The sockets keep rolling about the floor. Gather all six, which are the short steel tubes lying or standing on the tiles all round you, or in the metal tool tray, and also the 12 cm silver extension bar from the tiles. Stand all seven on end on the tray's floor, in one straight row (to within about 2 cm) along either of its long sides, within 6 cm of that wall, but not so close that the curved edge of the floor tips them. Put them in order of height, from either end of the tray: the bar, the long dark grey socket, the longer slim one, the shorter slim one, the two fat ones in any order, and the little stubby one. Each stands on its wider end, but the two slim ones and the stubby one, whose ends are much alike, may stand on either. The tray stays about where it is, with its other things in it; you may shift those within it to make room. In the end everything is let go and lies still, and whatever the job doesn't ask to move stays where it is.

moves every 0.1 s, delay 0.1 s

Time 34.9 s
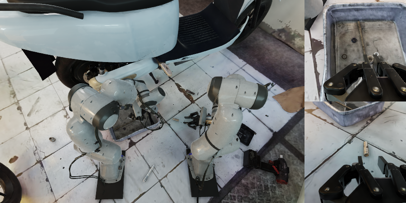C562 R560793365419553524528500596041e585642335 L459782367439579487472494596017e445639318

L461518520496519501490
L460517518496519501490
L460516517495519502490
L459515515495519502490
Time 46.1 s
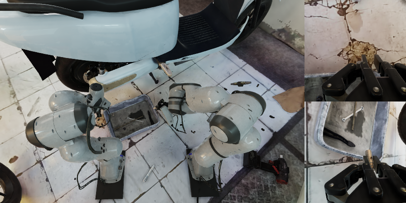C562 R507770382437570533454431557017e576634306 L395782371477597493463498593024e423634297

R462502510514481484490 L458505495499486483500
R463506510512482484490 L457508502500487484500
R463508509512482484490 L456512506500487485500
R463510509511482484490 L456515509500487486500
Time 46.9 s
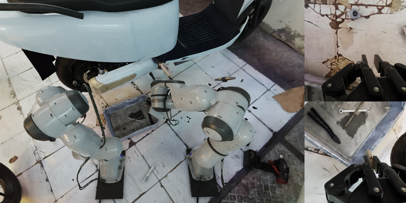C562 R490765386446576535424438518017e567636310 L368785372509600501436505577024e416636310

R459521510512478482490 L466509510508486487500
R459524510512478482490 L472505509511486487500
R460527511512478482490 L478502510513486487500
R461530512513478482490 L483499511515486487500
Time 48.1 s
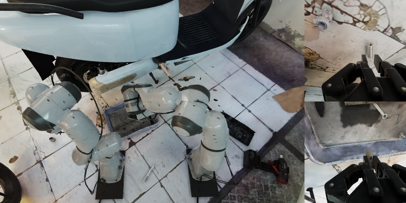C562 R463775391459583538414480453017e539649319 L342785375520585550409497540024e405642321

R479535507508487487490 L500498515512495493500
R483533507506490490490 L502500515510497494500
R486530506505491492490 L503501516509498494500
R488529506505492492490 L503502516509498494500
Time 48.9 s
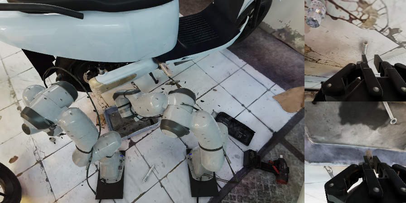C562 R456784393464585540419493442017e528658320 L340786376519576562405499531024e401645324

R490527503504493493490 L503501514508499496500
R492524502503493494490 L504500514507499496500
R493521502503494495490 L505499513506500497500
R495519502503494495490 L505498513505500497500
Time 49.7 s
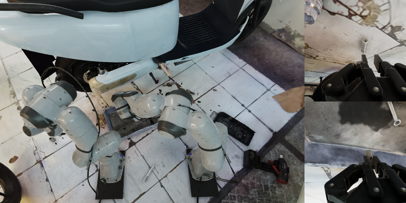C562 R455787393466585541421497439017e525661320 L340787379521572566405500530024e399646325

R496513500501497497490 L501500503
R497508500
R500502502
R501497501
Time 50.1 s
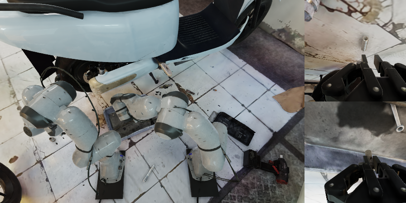C562 R453792393467585541423500437017e522664320 L340787380521571568405500530024e398646325

R502495501
R502496501
R502497500
R502497498
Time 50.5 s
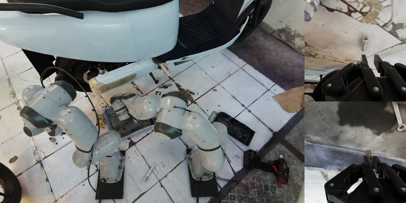C562 R453792394467585541423501437017e522664320 L340787380521571568405500530024e398646325

R501497497
R500497496
R500498496
R501499497
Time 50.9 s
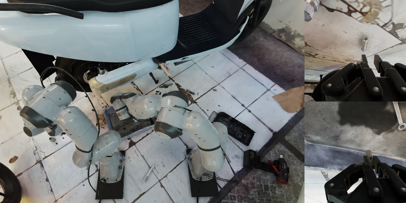C562 R453791394467585541422500437017e522664321 L340787380521571568405500530024e398646325

R502500498
R503501498
R503501498
R502500499
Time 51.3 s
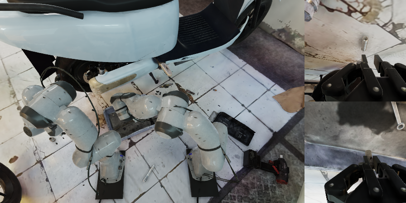C562 R453791394467585541422500437017e523664321 L340787380521571568405500530024e398646325

hold
hold
hold
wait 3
L503508505500500500517
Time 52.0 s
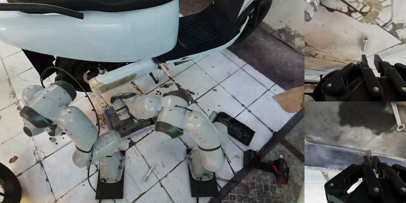C562 R454791393467585541422500437017e523663321 L340787380521571568405500530024e398646325

L506517511500499500517
R500504499 L509525515499499500513
R500507499 L509529514
R500508499 L506528512497499500500
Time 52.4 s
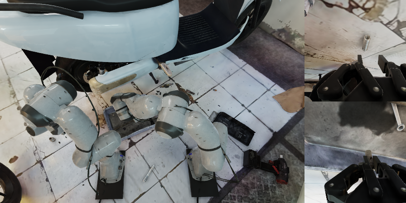C562 R454791393467585541422500437017e523663321 L342789383521569569404500529041e397648327

R499511499 L501524509
R498514499 L498521508
R497515499 L497519506
R496516500 L497517505
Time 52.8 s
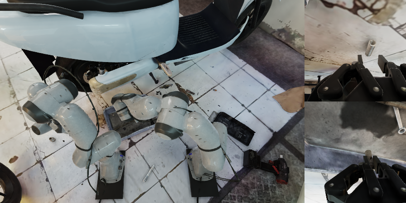C562 R455792393467585540423501436017e522664319 L344795387521569569404501528041e396651332

R496514500 L497515504
R496513501 L498515504
R496512502 L498514505
R496512502 L498514504
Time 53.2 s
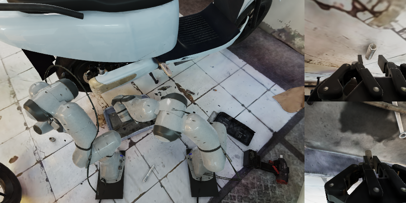C562 R455795392467586540424501435017e521665318 L344797388521569569404501528041e395653334

R496510502 L497512503
R496508502 L497510501
R495507502 L497508501
R495506502500502502490 L497507500
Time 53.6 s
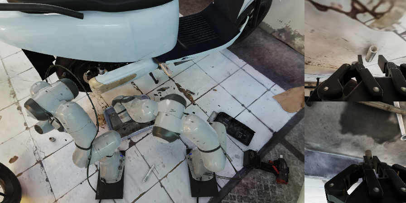C562 R455796393467586540424501435017e520666317 L345799389521569569404501528041e394654335

R495506502 L497506500
R496506501 L497506500
R496506501 L498506500
R497506501 L499504501
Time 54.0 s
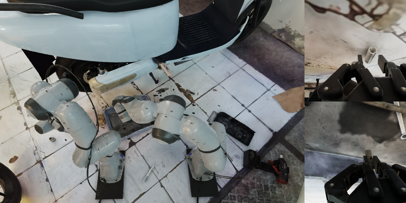C562 R455796393467585540423500436017e519666316 L344800389520570568404500528041e394654336

R497506501 L500503500
R498506501 L500501500
R499506500
R499506500
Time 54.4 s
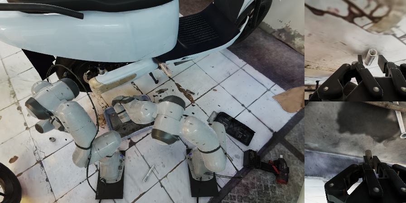C562 R454796393466585541423500436017e519666315 L344801389520571567404500528041e394655337

R499506500
R499506500
R499506500
R500506500
R500506499
R501506499
R501506499
R501506499
R501506499
R501506499
R501506499
R501506499
R501506499
R501506499500500499518 L500499500501500500460
R501506499500500499518 L500499500501500500460
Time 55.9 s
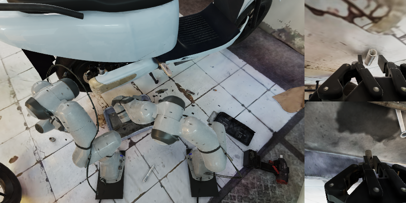C562 R454796393466585541423500436017e518667315 L344801389520571567404500528037e394655337

R501506499499500499518 L500499500501500500463
R501503500500500500516 L500499499501500500473
R499497501500500500505 L500499499500500500482
R497493502 L500499499500500500483
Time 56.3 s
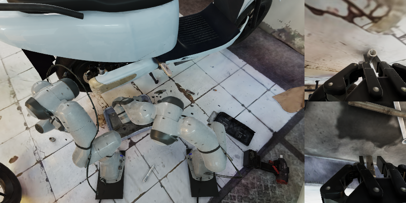C562 R455799392467586540423500436035e517668315 L344801389520571567404500528017e394655337

R498492502 L500499499500500500483
R500493501
R502494500
R503495500
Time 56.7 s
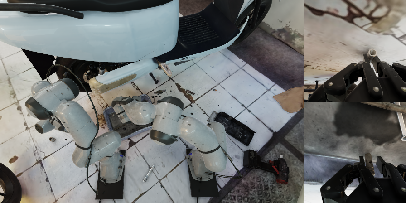C562 R453799393466585540423499436034e517668316 L344801389520571568404500528017e394655337

R503495500
R503496499
R503493498 L501494499
R503489496500500500500 L500490498
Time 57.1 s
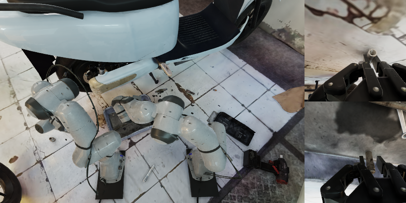C562 R453797394467585541423500437034e518667316 L344801389520571568404500528017e394654336

R505486494 L502482495498502501490
R507485492 L504477492497504501490
R510482489 L513473489491508503490
R511479487 L521470489487512504490
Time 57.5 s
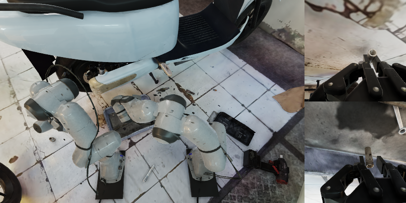C562 R454793393467585541423500437034e520665316 L343797388520572566405499530017e396652334

R518472488 L529472490484515505490
R525466489499498500500 L534474491482516506490
R522473492 L527482492487512505490
R529474496498497501500 L526486490488511505490
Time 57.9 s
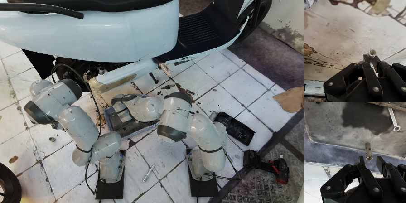C562 R458784391467585542422501437034e528658317 L350789386526583550411500546017e403645327

R534476499497496500500 L526489487488511504490
R537478501497495500500 L525490485487511504490
R542478503498495501500 L530488484485513505490
R545478504499495501500 L534485482484515506490
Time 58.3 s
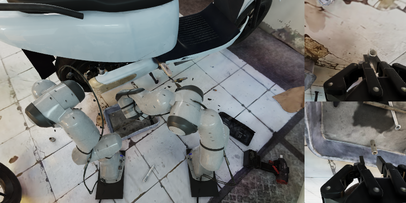C562 R465778392466585540423499436034e537651321 L356787383528588538417503555017e408642323

R547482498499494502500 L539484480484517507490
R545486493499493503500 L542483479484517507490
R546489490499493504500 L544484479486516507490
R546490488499494505500 L544485479488515508490
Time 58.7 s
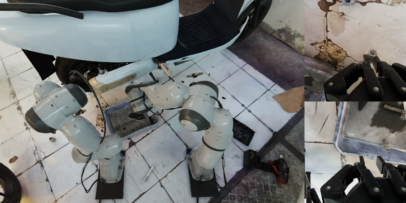C562 R479771396465585540425500434034e549644321 L366783378529594516428510568017e413638316

R546491488499494505500 L545486481491514508490
R546491489499495506500 L547487483493514509490
R546493491500495507500 L548488485494513509490
R546495494501494507500 L548488487495513510490
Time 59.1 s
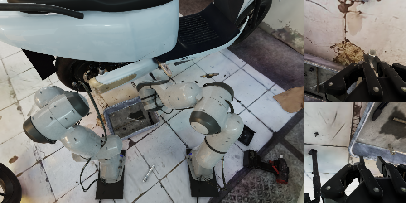C562 R495768396462584539427499432034e560639316 L381779372522598500439514578017e418635304

R546497497501494508500 L548489488497512510490
R545498500502495508500 L548490488497512510490
R543500502503495508500 L548491488498511511490
R542501504503495508500 L547491489499511511490
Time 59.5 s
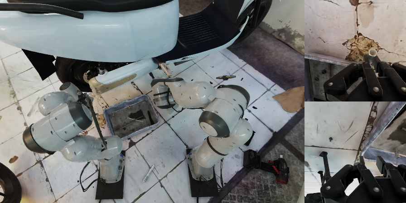C562 R508767398458582539430498429034e568636312 L393777370514599493448513584017e422634295

R540503507504495508500 L547492490499511511490
R540504509504495508500 L547492492499512512490
R539505511504495508500 L547493494500512512490
R539506512505495507500 L547494496500513513490
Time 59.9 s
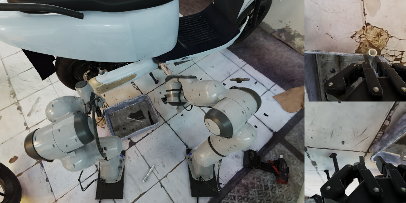C562 R524769402453579540432497426034e574635311 L408775368501600490458509590017e427634286

R538507513505495507500 L547496499500513513490
R538507514505494506500 L546497502500513513490
R538507515504494506500 L545499506500513514490
R538508516504495505500 L544500509501513515490
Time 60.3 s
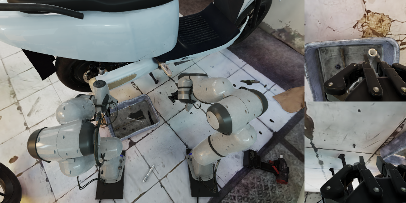C562 R537771407448575541436498424034e578635312 L422774370487599492469504595017e431635284

R539511517503495504500 L543503514501514515490
R539513518503495504500 L543505519502514515490
R539515519502494503500 L542508526502513515490
R540515522502494503500 L543511530502513515490
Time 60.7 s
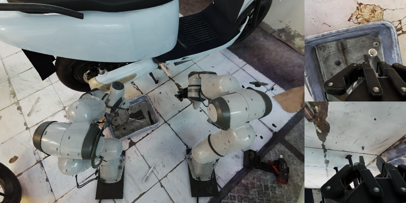C562 R548772411445573541438498421034e580635315 L432774372473596497481497598017e434634286

R541515525502495502500 L544513532502513514490
R542515526502495502500 L545515533501513515490
R542516525502495502500 L544516533500513516490
R543516525502494502500 L544516533500514517490
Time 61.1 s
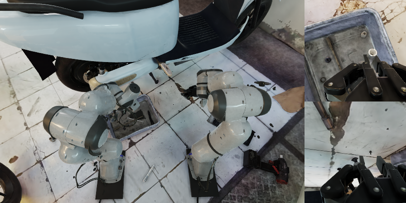C562 R561775416443572540442499419034e581637321 L442776381459591507496491599017e437634298

R545517523502494501500 L545517533499515517490
R546517522502494501500 L546518532499516518490
R532514517501496501500 L535515524499511513490
R530513515501496501500e507513530 L531516521498511512490
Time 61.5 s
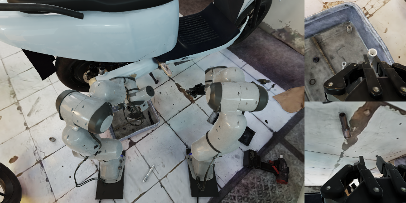C562 R573778421441571538445499416034e582640329 L452778389446583515513490599017e440637313

R527512513501496501500e508513527 L525515518498511512490
R526511512501496502500 L522513517498511513490
R520509510501496502500 L519511512498508510490
R516511510501497502500 L516513511498507508490
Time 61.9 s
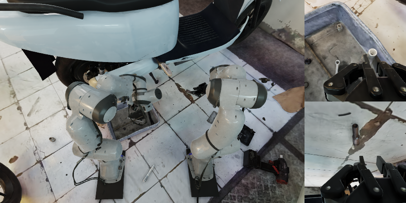C562 R582780423441572537447500415034e584642334 L458781393440577520524494597017e442640324

R512512509501497502500 L512514510499506507490
R510513509501497501500 L510514510499505507490
R510512508501497501500 L509514509499504506490
R509511508501497502500 L509514508499504506490
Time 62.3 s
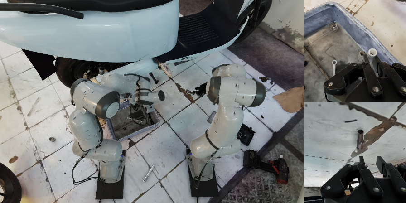C562 R585783424441572536448500415034e585644337 L459784395437575522530497595017e444643329

R509510508501497502500 L508513508500504506490
R510510508501497502500 L508513508500504506490
R510510507501497502500 L508512508500504505490
R508508506501497502500 L507510507500503504490
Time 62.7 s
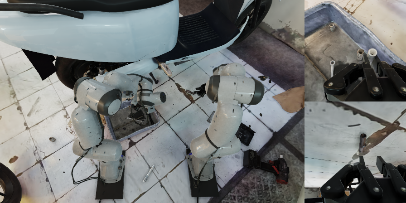C562 R587785425440572535449500414034e585645340 L460787396435573524533499594017e445645333

R506506506501498502500 L506508507500502504490
R504504505501498502500 L505505506500501503490
R503503505502498502500 L505504505500501503490
R502502504502498502500 L504504505500501503490
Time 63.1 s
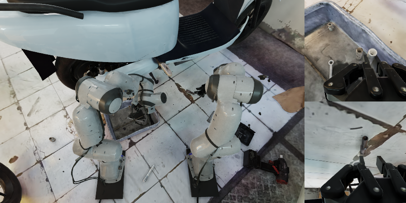C562 R588786426440572535449499414034e586646342 L461788396435572524534499594017e446646335

R502502504 L504504504500501503490
R503503504 L504504504
R503503503 L503504503
R501502502 L502502502
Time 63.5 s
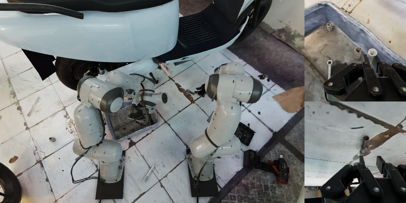C562 R589786427438571535451500413034e586647343 L462789397434571525535500594017e447647337

R500501502
R499499502
R499498501
R499498501 L499498499
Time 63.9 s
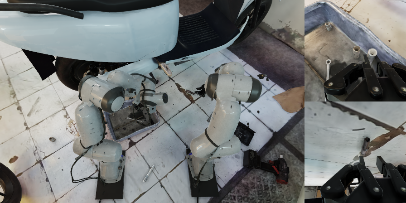C562 R589787427438571534451500413034e586648344 L462789398433570524535501594017e447648338

R498498500 L499498499
R498499500 L499498499
R498499500 L499498499
L499498499
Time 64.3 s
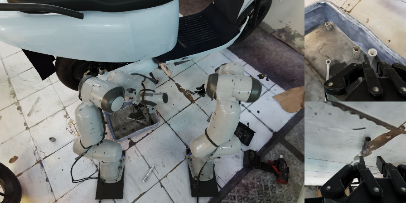C562 R589787427438570535451500413034e586648344 L462789398433570524535501594017e447648338

L499498499
L499498499
L499498499
L499498499
L499499499
hold
hold
L499500498
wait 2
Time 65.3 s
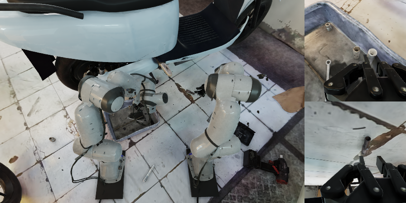C562 R589787427438570535451500413034e586648344 L462789398433570525535501594017e447648337

hold
hold
hold
R497505502500500499513
R493511504500499499513
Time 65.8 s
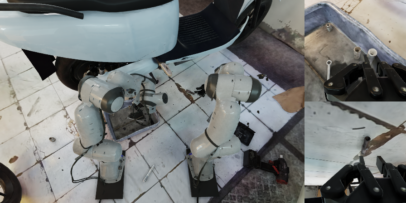C562 R589787427438570535451500413036e586648344 L462789397433570525535501594017e447648337

R490518506500499499509
R488524507
R488529508 L501505500
R489531509498498498500 L502509500
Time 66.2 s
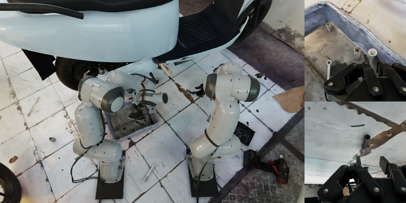C562 R585788428437569536451500413047e585649345 L462789397433570525535500594017e447648337

R494526509498498498500 L502509500
R497524511 L502513501
R498522512 L503517501
R500518511 L503517501
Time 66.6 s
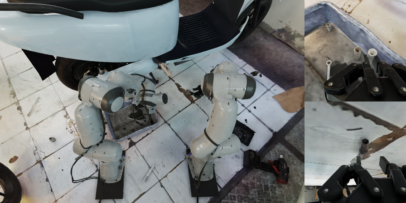C562 R582793428437570534452500412047e583651349 L461789397433570525535500594017e447648337

R499519510 L504518501
R499518510 L504517502
R499518510 L504516503
R498519509 L504516504
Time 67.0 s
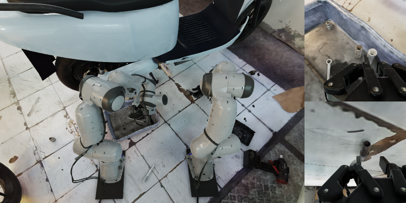C562 R581795429437570534452500412047e583653351 L461791397433570525535500594017e447649339

R498520509 L504516504
R498520509 L504516505
R499518509 L504514505
R500515508 L505512506
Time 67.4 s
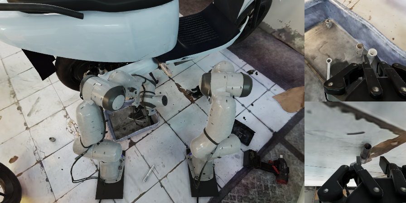C562 R580797430437570534452500412047e582654352 L461793396433570525535500594017e448650340

R501513508 L505511506
R501512507 L505510506
R501511507 L505510506
R501511506 L504509505
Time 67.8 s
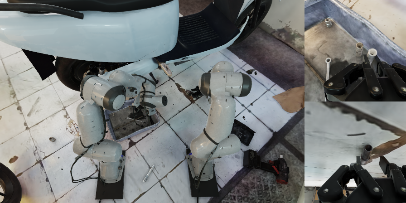C562 R580798430437570534452500412047e582655353 L461794396433570525535500594017e448650341

R501510506 L503507503
R501508504 L502504502
R502505502
R502501501
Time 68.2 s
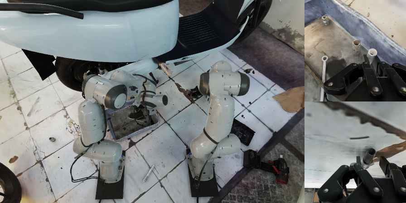C562 R580801431438571533453500412047e582657355 L462796398433570525535500594017e449652343

R502498500 L499501499
R501497500 L499501498
R500497499 L499501498
R499497499 L499501498
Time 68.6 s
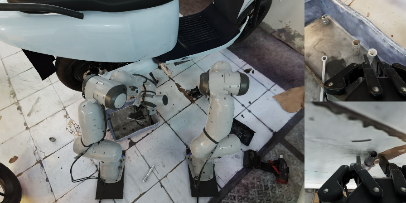C562 R581802432438571533452500412047e582657356 L462796398433570525535500594017e449652343

R499497499 L499501498
R499497499 L499501498
R499497499 L499501498
R499497499 L499501498
R499497499 L499501498
R499497499 L499501498
R499497498 L499501498
R499498498 L499501498
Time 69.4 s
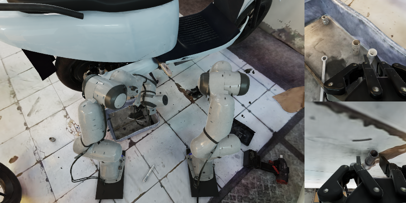C562 R581801432438571534452500412047e582657355 L462796398433570525535500594017e449652343

R499499497 L499501498
R499500497 L499501498
R499500497 L499501498
R499500498 L499501498
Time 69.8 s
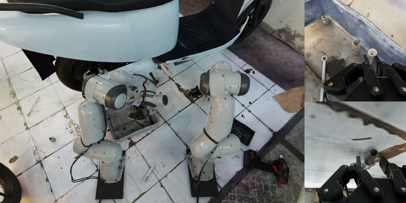C562 R580801432438571534452500412047e582657355 L462796398433570525535500594017e449652343

L499501498
L499501498
L499501498
R500500500500500500460 L499501498500500500515
R500500500500500500460 L499501498500500500515
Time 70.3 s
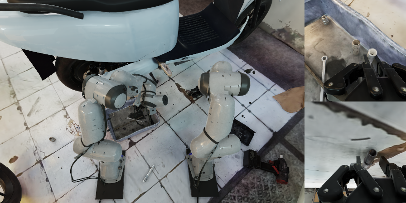C562 R580801432438571534452500412043e582657355 L462796398433570525535500594017e449652343

R500500500500500500460 L499501498500500500515
R500500500500500500468 L499499500500500500507
R500500500500500500478 L500496502
R500500500500500500478 L500494503
